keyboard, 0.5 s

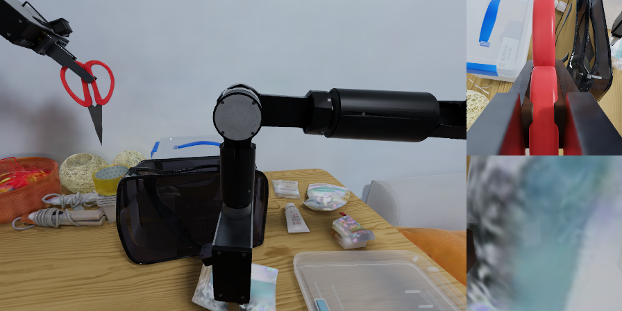R 7 349 248, 0 100 0, 10 0 100, 65. L -286 30 462, 69 72 11, 26 -11 -96, 6. Base. Camera 389, 0 39 92, 100 -1 0

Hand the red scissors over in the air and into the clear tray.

R> f4 x41 L> x6
